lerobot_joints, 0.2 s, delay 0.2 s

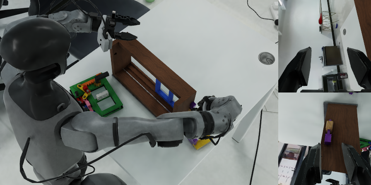R joints -90 -64 126 56 -98 34 -74, 343 -232 151, 18 56 -81, -98 10 -16, 32. L joints -56 69 -42 -8 11 -14 -11, 364 50 264, 62 -77 -13, -11 8 -99, 57. Camera -168 -475 1054, 40 38 -84, 69 -72 0
{"right_j1.pos": -89.5, "right_j2.pos": -63.7, "right_j3.pos": 126.4, "right_j4.pos": 56.1, "right_j5.pos": -98.1, "right_j6.pos": 34.4, "right_j7.pos": -73.8, "right_grip.pos": 40, "left_j1.pos": -55.7, "left_j2.pos": 69.3, "left_j3.pos": -41.7, "left_j4.pos": -8.4, "left_j5.pos": 11.0, "left_j6.pos": -14.2, "left_j7.pos": -10.7, "left_grip.pos": 71}

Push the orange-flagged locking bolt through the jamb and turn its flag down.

{"right_j1.pos": -89.5, "right_j2.pos": -63.7, "right_j3.pos": 126.4, "right_j4.pos": 56.1, "right_j5.pos": -98.0, "right_j6.pos": 34.4, "right_j7.pos": -73.8, "right_grip.pos": 41, "left_j1.pos": -54.6, "left_j2.pos": 69.5, "left_j3.pos": -39.4, "left_j4.pos": -5.9, "left_j5.pos": 6.0, "left_j6.pos": -11.8, "left_j7.pos": -9.1, "left_grip.pos": 73}
